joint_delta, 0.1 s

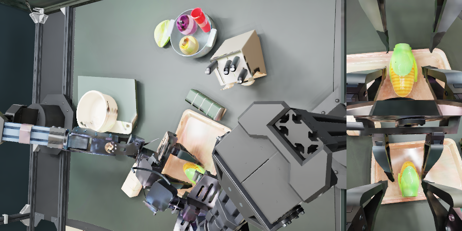R joints 43 8 39 -62 50 116, -132 -113 64, 32 59 -75, 88 -48 0, 55. L joints -6 30 13 -79 15 95, -114 -94 26, -34 -64 -69, -89 47 1, 55. Camera 0 -500 746, 4 55 -84, 4 -84 -55

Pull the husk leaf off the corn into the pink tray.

L493490495494501502500
